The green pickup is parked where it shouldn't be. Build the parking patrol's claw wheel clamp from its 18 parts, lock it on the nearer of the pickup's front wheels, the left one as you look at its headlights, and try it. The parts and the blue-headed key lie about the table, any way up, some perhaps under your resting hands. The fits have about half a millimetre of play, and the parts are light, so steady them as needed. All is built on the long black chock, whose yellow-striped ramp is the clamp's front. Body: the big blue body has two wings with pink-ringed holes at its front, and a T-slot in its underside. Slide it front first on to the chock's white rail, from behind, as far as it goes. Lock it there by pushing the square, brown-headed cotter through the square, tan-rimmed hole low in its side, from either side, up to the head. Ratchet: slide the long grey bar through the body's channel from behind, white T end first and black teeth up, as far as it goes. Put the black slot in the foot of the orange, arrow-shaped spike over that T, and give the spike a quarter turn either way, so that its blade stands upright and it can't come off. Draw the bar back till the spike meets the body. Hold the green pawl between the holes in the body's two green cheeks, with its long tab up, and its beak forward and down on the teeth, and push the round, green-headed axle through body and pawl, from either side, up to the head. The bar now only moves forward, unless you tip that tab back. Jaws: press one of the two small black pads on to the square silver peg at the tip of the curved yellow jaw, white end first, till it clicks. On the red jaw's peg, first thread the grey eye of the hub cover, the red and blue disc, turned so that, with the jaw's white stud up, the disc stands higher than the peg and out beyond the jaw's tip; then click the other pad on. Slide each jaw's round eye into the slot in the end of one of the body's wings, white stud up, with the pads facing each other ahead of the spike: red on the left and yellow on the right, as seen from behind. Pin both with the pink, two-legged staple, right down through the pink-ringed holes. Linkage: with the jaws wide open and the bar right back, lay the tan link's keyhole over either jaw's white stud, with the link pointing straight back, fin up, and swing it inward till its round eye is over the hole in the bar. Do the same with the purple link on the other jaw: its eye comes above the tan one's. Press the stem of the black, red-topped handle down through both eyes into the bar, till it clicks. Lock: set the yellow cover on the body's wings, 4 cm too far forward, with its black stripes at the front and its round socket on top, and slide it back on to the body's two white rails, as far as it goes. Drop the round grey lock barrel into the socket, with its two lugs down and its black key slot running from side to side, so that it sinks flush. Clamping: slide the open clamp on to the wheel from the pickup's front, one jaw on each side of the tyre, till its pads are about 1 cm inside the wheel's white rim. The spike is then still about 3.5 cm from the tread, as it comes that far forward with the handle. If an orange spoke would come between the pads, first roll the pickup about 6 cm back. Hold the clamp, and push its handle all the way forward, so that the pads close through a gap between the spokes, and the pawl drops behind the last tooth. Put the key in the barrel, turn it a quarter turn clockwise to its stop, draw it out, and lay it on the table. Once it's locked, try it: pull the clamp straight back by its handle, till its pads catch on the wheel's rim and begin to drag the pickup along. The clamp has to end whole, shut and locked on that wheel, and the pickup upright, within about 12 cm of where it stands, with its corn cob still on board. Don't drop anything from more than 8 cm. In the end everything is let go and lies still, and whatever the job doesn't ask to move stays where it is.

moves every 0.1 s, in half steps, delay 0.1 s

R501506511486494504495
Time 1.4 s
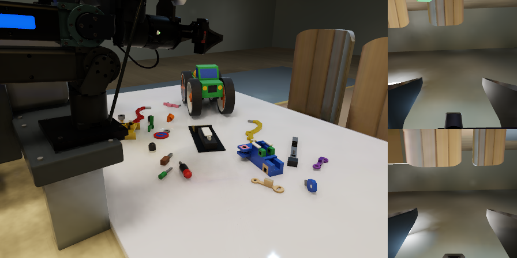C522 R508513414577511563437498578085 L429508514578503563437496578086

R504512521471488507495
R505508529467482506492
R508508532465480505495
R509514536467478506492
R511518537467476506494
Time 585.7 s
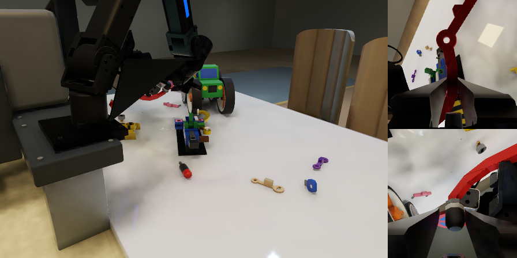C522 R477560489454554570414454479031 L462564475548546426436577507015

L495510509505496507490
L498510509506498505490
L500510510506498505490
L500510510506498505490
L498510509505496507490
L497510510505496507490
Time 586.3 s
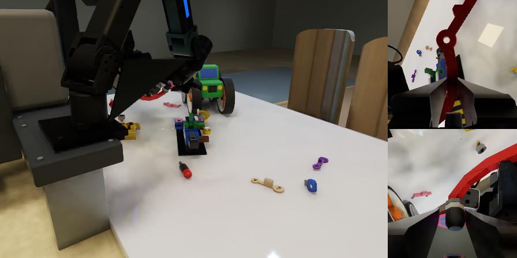C522 R477560489454554570414454479031 L462564475548546426436577507015

L497510510505496507490
L498510509505498507490
L498510509505498507490
L498510509506498505490
L495512509506496505490
L495512509505496507490
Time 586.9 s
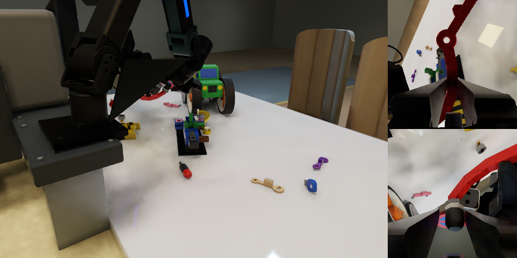C522 R477560489454554570414454479031 L461564475548546426436577507015

L498510509505496507490
L500510510505496507490
L500510510506498505490
R511486486497502500500 L502518510506494521490
R523470472493506502500 L504528508508488535490
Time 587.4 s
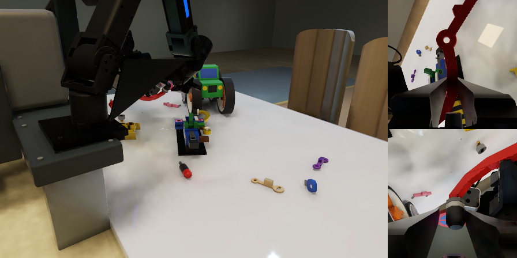C522 R477559489454554570414453479031 L462564475548547426435576506015

R530480475484514507500 L502536507508484545490
R527498483476518511500 L501538508508480548490
R520514491469522516491 L503536513509478546490
R523514493469526516491 L500536513512478546490
R525516495470528515491 L501534514512476546490
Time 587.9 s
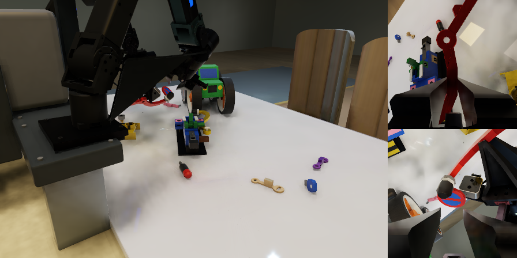C522 R483557485459562567416446498025 L463569474540561431417556501015

R523520493469528516495 L499532514513476544490
R523520490469528516494 L500532516514474543490
R523520488470528515500 L499532517514472543490
R523520488470530515494 L499530520516470541490
R523518488469530513495 L499528520519468541490
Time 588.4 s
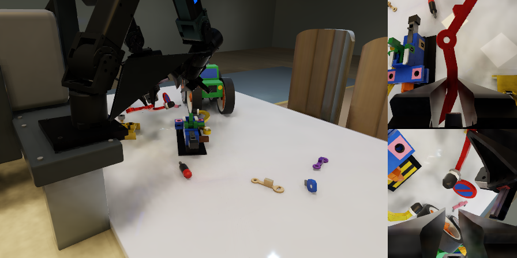C522 R488560484465572560425440529014 L465574474531574440405531490015

R523516485470530512495 L498526522520468539490
R522516482470530512500 L500524523521466538490
R522516482470532512500 L500522526521464535490
R521516481470532512500 L501520527524464534490
R522514479470532509492 L501518527525464530490
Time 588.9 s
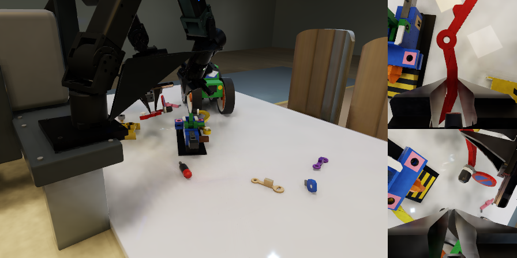C522 R493563481471582550440444558008 L467577475522586453405509472015

R522514476470532509492 L499518527526462529490
R522512476471532507500 L500520528527460527490
R521510474471532507500 L505520532528460525490
R521508474469534506500 L506534531525468520490
R521508471469534506500 L505546529520474516490
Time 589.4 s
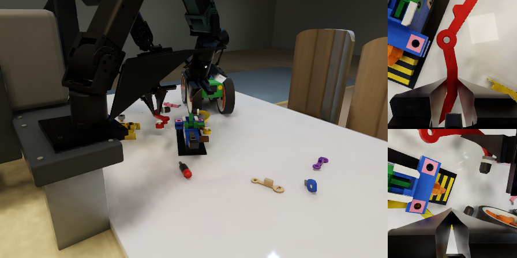C522 R497564477477590538460456580000 L469580476516594469413499451015

R520510469471534505500 L500534528516482513490
R519510467471534505500 L500516528513488506490
R514522476475528503500 L497506526512492504490
R509534482480522502500 L494506523512494504490
R504534485484516500500 L494506523512494504490
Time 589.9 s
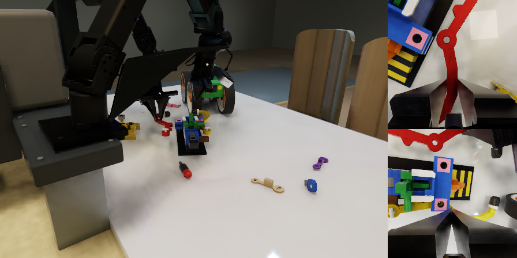C522 R501567472482595525482472594000 L470584476514595472416497446015

R502526494490508500500 L494506523512492504490
R501522498 L494506523512492504490
R500520500 L494506523512494504490
R501520498 L496506525512494504490
R501520498 L496506525512494504490
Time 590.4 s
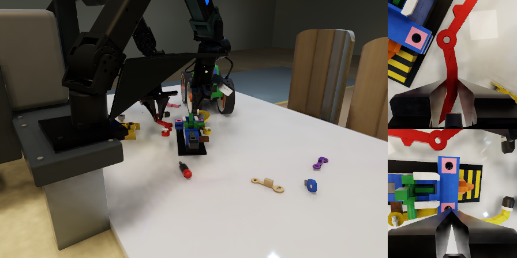C522 R501572471482596522486476596000 L470584476514595472416497446015

R500520497 L496506525512494504490
R500516497 L496506525512494504490
R500510497 L494506523512494504490
R501508496 L494506523512494504490
R502506494 L495504519509494505490
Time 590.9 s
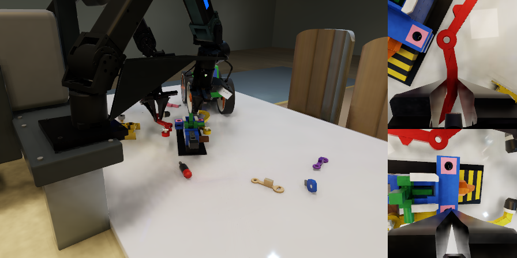C522 R501574472482596522486476596000 L470585477514595473416497445015

R502506494 L496504517509494505490
R502506494 L496504517509494505490
R501506496 L495504516509496505490
R501506496 L493504515507496503490
R501504496 L493504515507496503490
